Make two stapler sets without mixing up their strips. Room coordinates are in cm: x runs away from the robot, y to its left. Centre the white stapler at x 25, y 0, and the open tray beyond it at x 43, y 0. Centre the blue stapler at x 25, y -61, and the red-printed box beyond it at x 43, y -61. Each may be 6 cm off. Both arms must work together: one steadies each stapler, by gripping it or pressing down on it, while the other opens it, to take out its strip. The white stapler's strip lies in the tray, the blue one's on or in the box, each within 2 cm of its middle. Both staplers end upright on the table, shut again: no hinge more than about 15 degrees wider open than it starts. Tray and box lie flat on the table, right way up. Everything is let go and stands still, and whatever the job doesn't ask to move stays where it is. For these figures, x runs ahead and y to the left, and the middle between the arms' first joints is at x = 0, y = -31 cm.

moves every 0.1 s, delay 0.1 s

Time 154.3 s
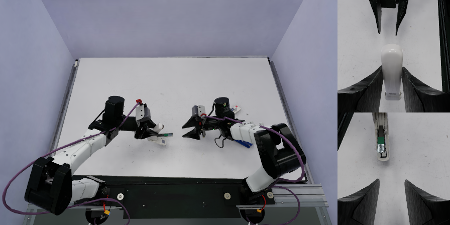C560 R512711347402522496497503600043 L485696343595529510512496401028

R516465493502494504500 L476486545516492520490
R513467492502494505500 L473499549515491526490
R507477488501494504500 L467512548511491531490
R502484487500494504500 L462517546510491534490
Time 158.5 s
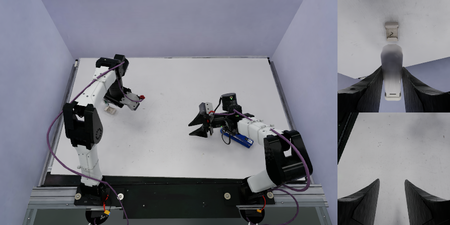C560 R518706347403522495495502600043 L431705382486599501457495410028

R498491494500496505500 L506520503510496518490
R497491494500496505500 L503518505511495516490
R497491494500496505500 L499515507510495511490
R497491493500496505500 L498515506508495508490
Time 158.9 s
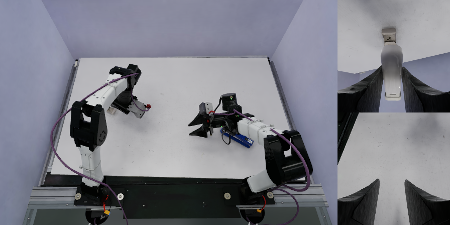C560 R518706347403522495495502600043 L433712381470595504458491410028

R498491494500496505500 L498514505506497505490
R498491494500496505500 L500514503505498503490
R497491494500496505500 L501511502503498502490
R497491493500496505500 L502508502503499501490
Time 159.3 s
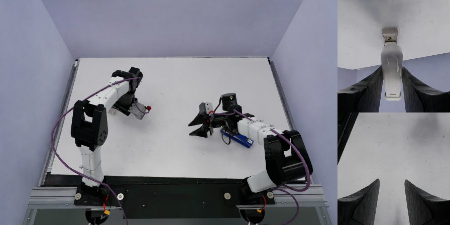C560 R518706347403522495495502600043 L432715382466594507460493409028

R497491493500496505500 L503505502503499501490
R498491494500496505500 L503504501503499501490
R497491494500496505500 L502504500
R497491494500496505500 L502504499
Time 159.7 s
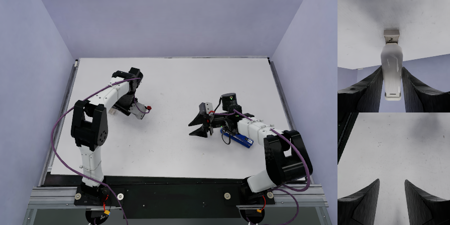C560 R518706347403522495495502600043 L432715383467594508460494408028

R497491493500496505500 L502504499
R498491494500496505500 L502505499
R498491494500496505500 L502504499
R497491494500496505500 L502504499
R497491493500496505500 L502504499
R497491493500496505500 L502504499
R497491494500496505500 L502504499
R497491494500496505500 L502504499
R498491494500496505500 L501502499
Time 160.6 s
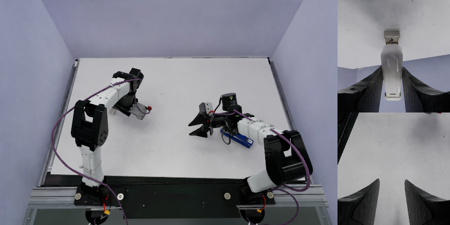C560 R518706347403522495495502600043 L432716382466594509461494408028

R498491494500496505500
R497491494500496505500
R497491493500496505500
R497491493500496505500
